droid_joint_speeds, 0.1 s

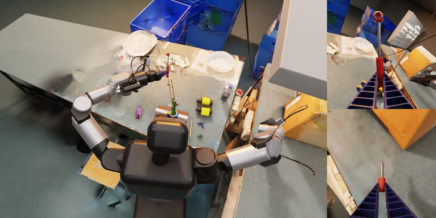R joints 98 -126 -54 -65 -108 17 -44, 355 -739 60, 38 -49 -78, -78 -62 0, 14. L joints -108 72 -96 -95 33 -9 -20, 562 4 381, 59 -79 -16, -60 -56 57, 13. Camera -172 -22 1221, 49 3 -87, 8 -100 1

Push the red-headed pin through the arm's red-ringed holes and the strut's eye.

[-0.47, 0.13, 0.48, -0.52, 1.35, -0.26, 1.20, 1.00, 0.25, 0.07, 0.06, 0.01, 0.03, -0.07, 0.00, 1.00]
